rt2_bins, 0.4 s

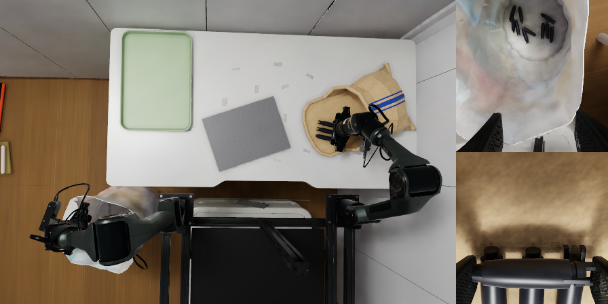R 286 -282 29, -2 -3 -100, -98 19 2, 71. L -60 614 89, -9 11 -99, 96 -26 -12, 43. Camera 160 190 1116, 4 -6 -100, 2 -100 6

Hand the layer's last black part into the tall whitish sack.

0 128 129 143 128 128 128 179 171 115 136 120 115 110 143
